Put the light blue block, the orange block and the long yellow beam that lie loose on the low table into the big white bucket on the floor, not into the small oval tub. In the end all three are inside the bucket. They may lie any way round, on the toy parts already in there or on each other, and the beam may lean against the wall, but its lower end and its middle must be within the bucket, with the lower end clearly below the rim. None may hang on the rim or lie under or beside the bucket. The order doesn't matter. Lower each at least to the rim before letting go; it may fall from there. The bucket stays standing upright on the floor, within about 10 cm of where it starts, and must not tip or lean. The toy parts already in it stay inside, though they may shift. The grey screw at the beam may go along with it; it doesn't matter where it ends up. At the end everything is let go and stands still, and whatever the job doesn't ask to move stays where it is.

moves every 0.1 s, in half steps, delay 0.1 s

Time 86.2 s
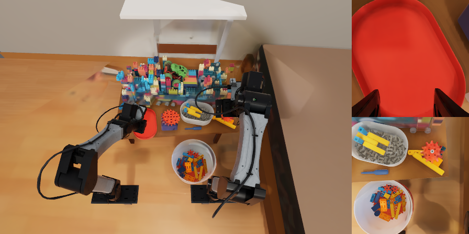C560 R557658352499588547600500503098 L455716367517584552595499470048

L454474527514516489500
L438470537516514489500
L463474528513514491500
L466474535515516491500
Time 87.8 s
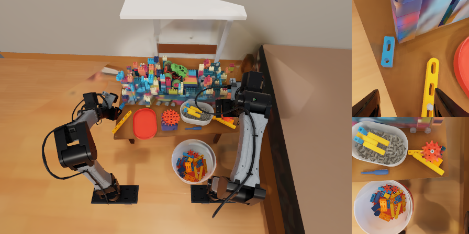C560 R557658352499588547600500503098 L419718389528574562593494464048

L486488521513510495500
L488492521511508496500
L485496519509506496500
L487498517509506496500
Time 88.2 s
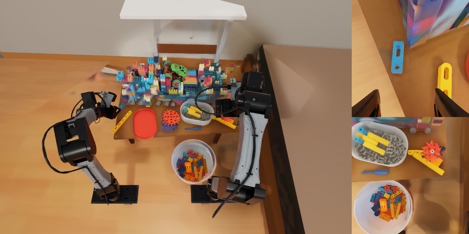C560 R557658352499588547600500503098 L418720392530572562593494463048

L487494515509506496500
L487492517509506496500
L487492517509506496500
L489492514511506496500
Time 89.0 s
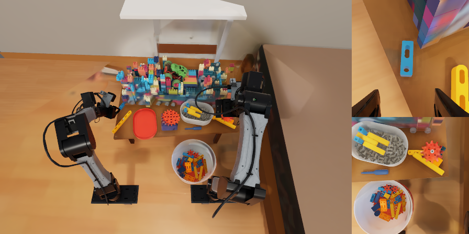C560 R557658352499588547600500503098 L415723394530572562592494462048

L497482505509504496500
L497484505507504496500
L496486503507504496500
L498488502506504499500
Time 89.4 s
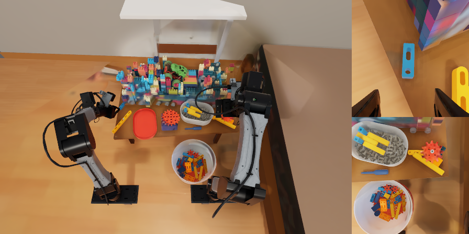C560 R557658352499588547600500503098 L415722395531571563592493462048

L500490502
L502492502
L500494502
L498494502
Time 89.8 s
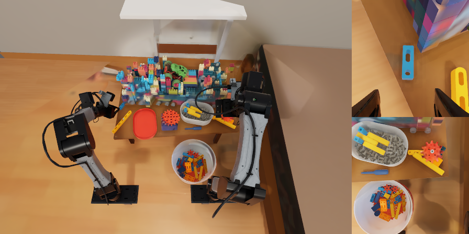C560 R557658352499588547600500503098 L415722395533569564592493460048

L498494500
L498494500
L498494500
L498494500
L498496500
L498496500
L498496500
L498496500
L511512514
L519526525
L521532522
L526554517489500496500
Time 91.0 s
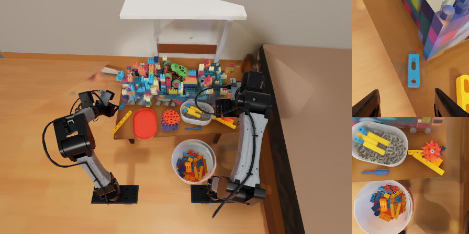C560 R557658352499588547600500503098 L414720398532566568592497460048

L525564513487498496500
L521564512487498496500
L520558508489498498500
L518552509489498498500
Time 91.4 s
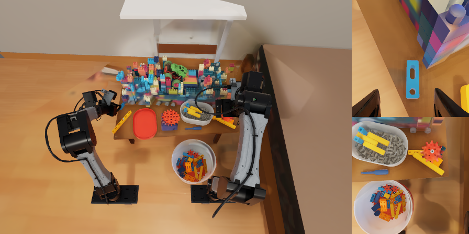C560 R557658352499588547600500503098 L416724401532567567591497459048

L520550506489498498500
L519550504489498498500
L519550504489498498500
L517552505489498498500
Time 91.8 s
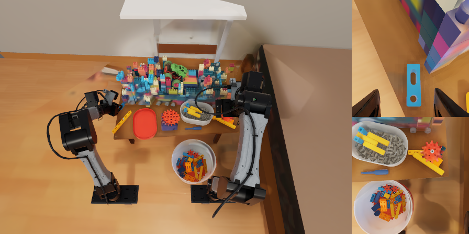C560 R557658352499588547600500503098 L417726402532567567591497459048

L517548503489498498500
L516544499489498498500
L516538497489498498500
L514538497489498498500
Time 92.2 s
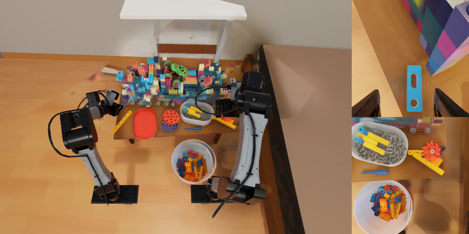C560 R557658352499588547600500503098 L417728403532567567591497460048

L516538497489498498500
L516538497489498498500
L513532495491498498500
L505518497
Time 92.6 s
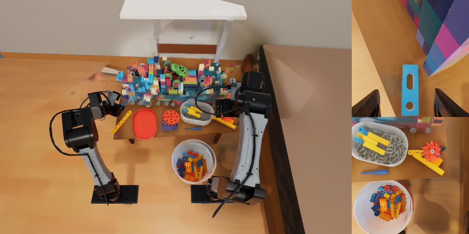C560 R557658352499588547600500503098 L419731403532568565591495460048

L500508498
L500504498
L502504498
L502504498
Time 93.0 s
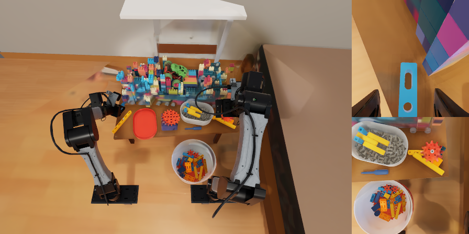C560 R557658352499588547600500503098 L419732403532569565592494461048

L502502498
L502504498
L502502498
L501502496
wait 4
L502502498500502500460
L502502498500502500460
L502502498500500500482
L502502498498500500494
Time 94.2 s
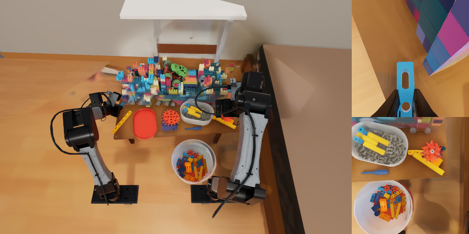C560 R557658352499588547600500503098 L419732403532569565592494461014

L502502498498500500494
L502502498500500500494
L487474498
L473448499502500502490
L460408502503502504490
L449374510505502505490
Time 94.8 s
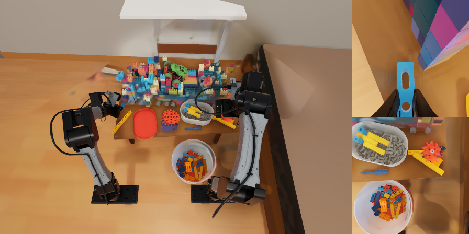C560 R557658352499588547600500503098 L419732400534573559591490461014

L465338509512504510490
L477356519520504510490
L500354508518506511490
L529378482508506511490
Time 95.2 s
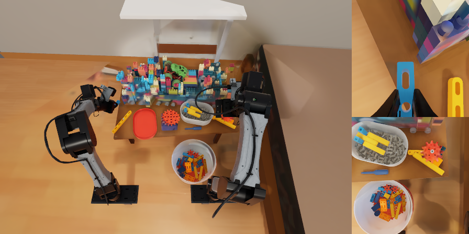C560 R557658352499588547600500503098 L416717398533575557591490460014

L553380461506506511490
L568392464509508513490
L568420460506504511490
L562458453498500509490
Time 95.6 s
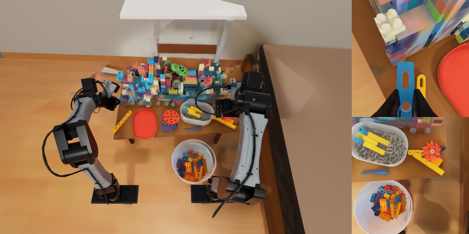C560 R557658352499588547600500503098 L426702392534576555589494455014

L535480462495496505490
L536480464497496505490
L543476461497496507490
L562474453495498507490
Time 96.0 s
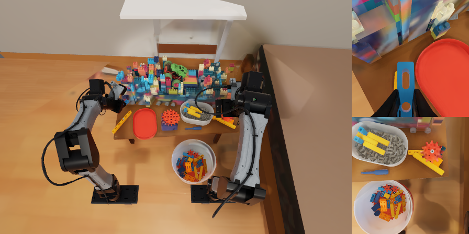C560 R557658352499588547600500503098 L437701385533580551588494452014

L542472467501496506490
L537478468499494506490
L542486463497494507490
L558486454495498507490
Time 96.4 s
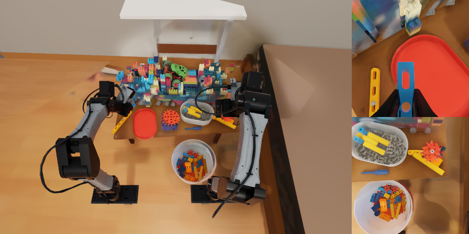C560 R557658352499588547600500503098 L445699380532582548587496450013

L540484466499496504490
L537486468499494504490
L542492465499494506490
L559496456497496507490
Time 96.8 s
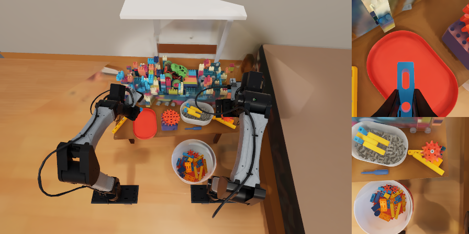C560 R557658352499588547600500503098 L455700374531584544585496448013

L537492468499494504490
L535494471499492504490
L540498468497492507490
L557502458495494507490
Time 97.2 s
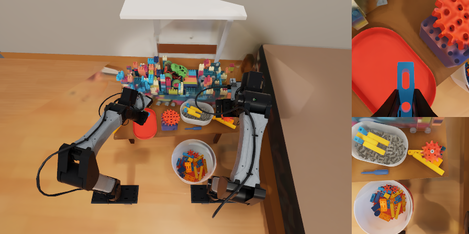C560 R557658352499588547600500503098 L465701367530586541584497446013

L535496471499492504490
L531502473499490504490
L537508470499492506490
L554512463497494507490
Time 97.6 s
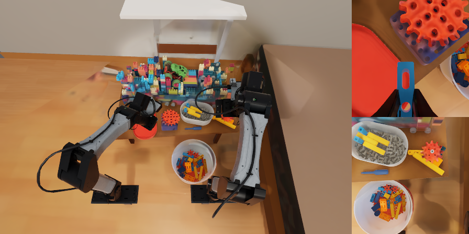C560 R557658352499588547600500503098 L476704360528589537583497444013

L536508475499494504490
L533516479497492507490
L538526476496492509490
L555534467494494509490
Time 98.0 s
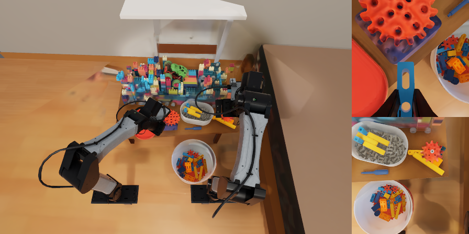C560 R557658352499588547600500503098 L484705355527590535582498442013

L537520480497492507490
L536520487499492504490
L544520485501492504490
L559530478499494506490
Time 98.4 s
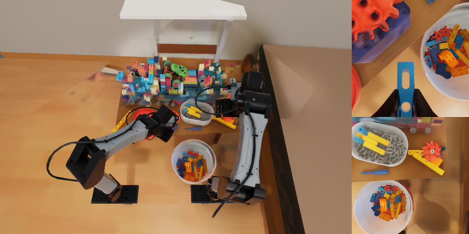C560 R557658352499588547600500503098 L493712348524593529580498441013

L542518488501494504490
L542516496502492502490
L551514498506492501490
L563526490502496502490
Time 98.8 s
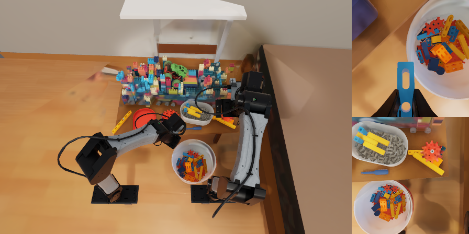C560 R557658352499588547600500503098 L500720342520595525580499440013

L549514499504494501490
L547516503504494499490
L553520502506494499490
L562534494502496500490
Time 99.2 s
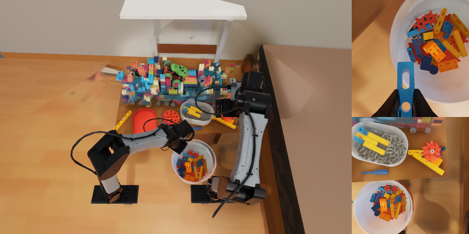C560 R557658352499588547600500503098 L508727338518596523579500438013

L547522499
L544526504504494499490
L548532505504496499490
L555548497
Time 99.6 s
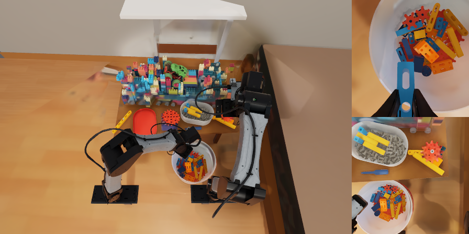C560 R557658352499588547600500503098 L514735335516597520578500437013

L539534500502496502490
L534536506502496502490
L537542511504496499490
L540560506504498499490
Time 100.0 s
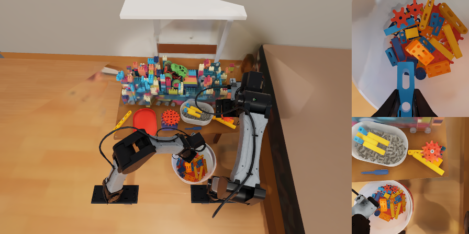C560 R557658352499588547600500503098 L518744332513597518577501437013

L527544505
L522538508502498500490
L525532515505496497490
L525536515504496497490
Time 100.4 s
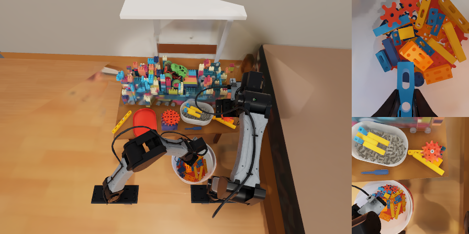C560 R557658352499588547600500503098 L520754331512598516577501436013

L518536511
L521522512
L521514514505498497490
L521510514505498497490
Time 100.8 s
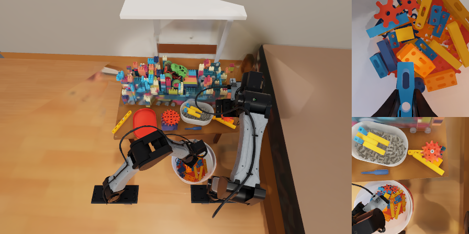C560 R557658352499588547600500503098 L520761331511598516577502436013

L521510514505498495490
L519510515505498495490
L517510513505498497490
L513512512
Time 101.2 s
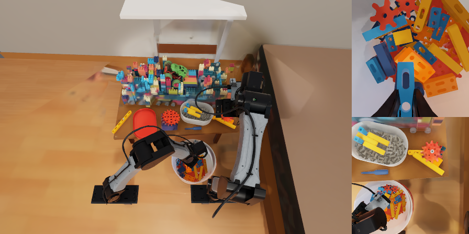C560 R557658352499588547600500503098 L521764331511598516577502436013

L514510511
L515502513
L515496513505498497490
L517494515505498497526
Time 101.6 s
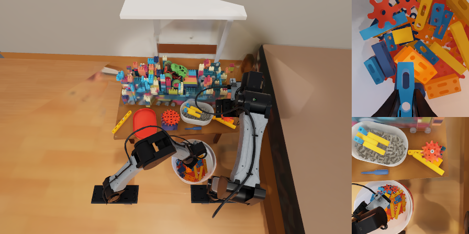C560 R557658352499588547600500503098 L520766331511598516577502436013

L517494513505498497526
L517494513505498497518
L513494512
L508496509
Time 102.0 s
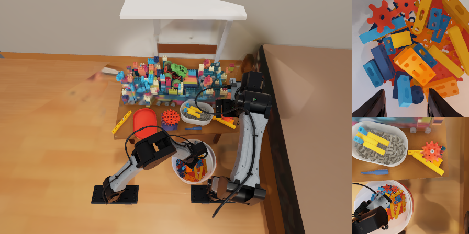C560 R557658352499588547600500503098 L522765332512598517577502436038

L504498507
L501500504
hold
hold
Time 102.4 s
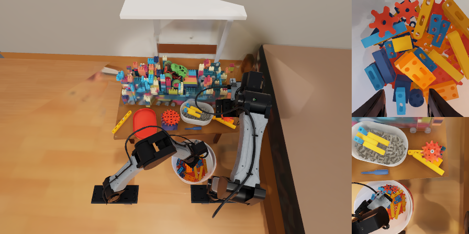C560 R557658352499588547600500503098 L523765332512598518577502437038

hold
L493466505
L484430511
L456396527500498498500
L443366544504496491500
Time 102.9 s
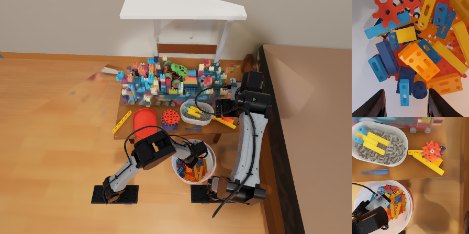C560 R557658352499588547600500503098 L520763331508598516577504437038

L415370554502496491500
L395390547499498496500
L385406539496500499500
L385410535
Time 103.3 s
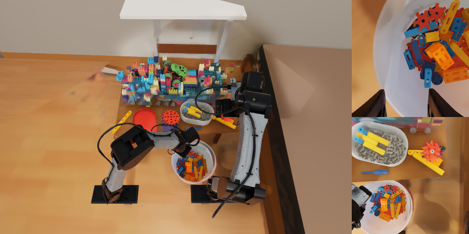C560 R557658352499588547600500503098 L507743341510598520581504442038

L387412537497504496500
L387414535497504496500
L399430526497504496500
L412442519497506495500
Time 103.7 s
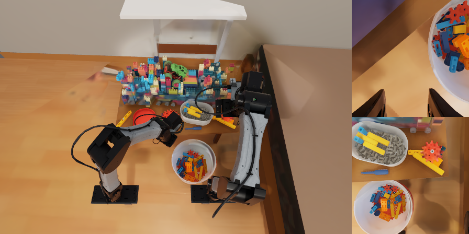C560 R557658352499588547600500503098 L489729349508598520584504445038

L423452515497508495500
L444464505497508495500
L447462509497508495500
L441456512497506495500
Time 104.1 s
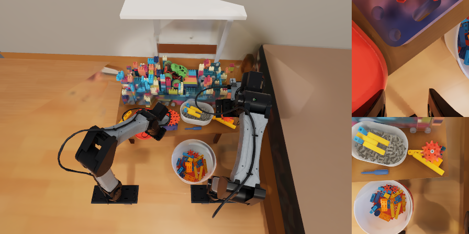C560 R557658352499588547600500503098 L477723353507598518584504446038

L431446524501504494500
L454446527506504491500
L454444527506506491500
L446448525504506491500
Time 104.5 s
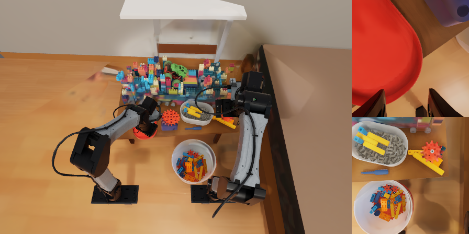C560 R557658352499588547600500503098 L466719356506599516585503447038

L433444532504504491500
L450450524506506491500
L452452526506506491500
L445454523504506491500
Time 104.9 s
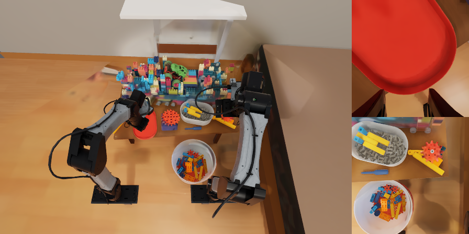C560 R557658352499588547600500503098 L456714361506599516586503449038

L431452532504504491500
L448464525505506493500
L450476524503508493500
L443486521498508492500
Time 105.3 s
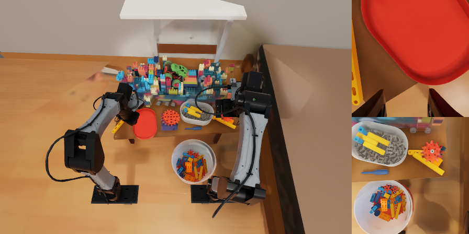C560 R557658352499588547600500503098 L445708366507598518587503450038

L428488528498504492500
L445488521501506494500
L451504522501506494500
L453516521500506492500
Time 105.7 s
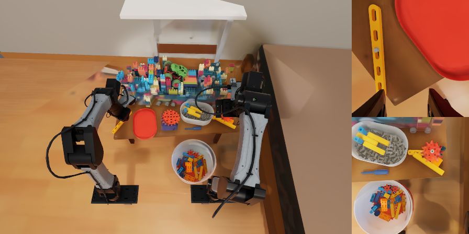C560 R557658352499588547600500503098 L435707370506598517587503451038

L447522523498504492500
L455518521500506492500
L474504515505506493500
L486508511505506493500
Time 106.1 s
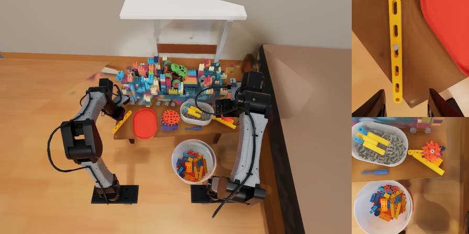C560 R557658352499588547600500503098 L426712374507599515588501452038

L492512510505506493500
L491520504502504491500
L491522498498504492500
L495522493496504493500
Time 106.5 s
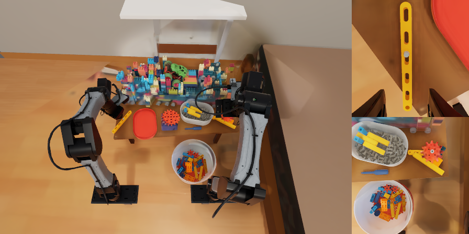C560 R557658352499588547600500503098 L424714377507598518587503451038

L496524491496504493500
L496524491498502492500
L495526487496502493500
L497524482494502491500
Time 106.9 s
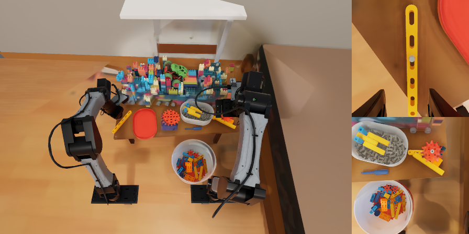C560 R557658352499588547600500503098 L424715378507598519587504450038

L498520482494502491500
L500516482496502491500
L500514482496502493500
L502514481495502493500
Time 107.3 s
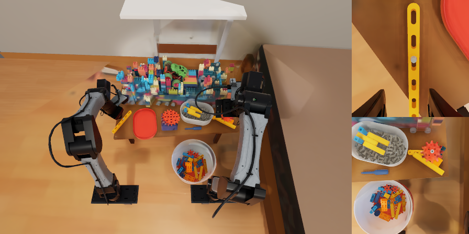C560 R557658352499588547600500503098 L423717378507598519587504450038

L500512482496502493500
L501508485496502493500
L502502491
L504498497
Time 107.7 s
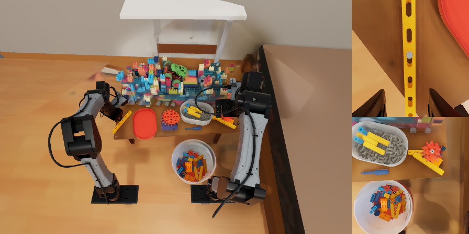C560 R557658352499588547600500503098 L423719376509598517587500450038

L502498498
hold
hold
hold
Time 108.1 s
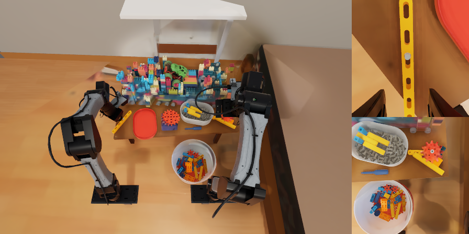C560 R557658352499588547600500503098 L423719376511598517586499449038

hold
hold
L505520503
L509540504
L511538504
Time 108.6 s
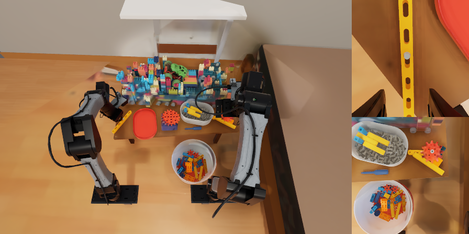C560 R557658352499588547600500503098 L423720377511598518586500449038

L511544502
L509544506
L509544506
L511540504
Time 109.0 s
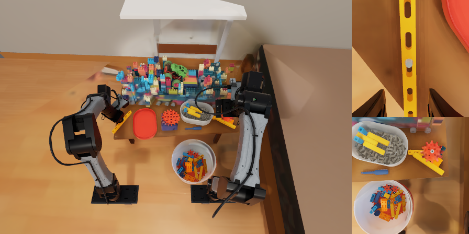C560 R557658352499588547600500503098 L423725377511598518586500449038

L511534504
L511530504
L513528504
L513528504
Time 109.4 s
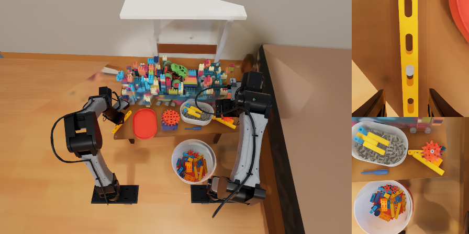C560 R557658352499588547600500503098 L423729377511598518586500450038

L513528504
L513526504
L515520501
L515514501
